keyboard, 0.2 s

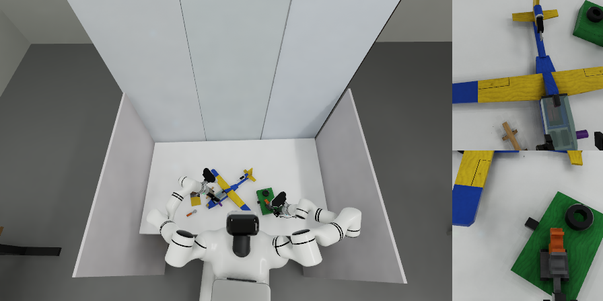R 278 1434 329, -17 97 20, 74 0 67, 23. L -93 1400 415, 37 93 5, 55 -18 -82, 59. Camera 1522, -2 89 46, 100 2 0

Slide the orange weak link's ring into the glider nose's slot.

L> a14 f13 s14 i1 e3 l2
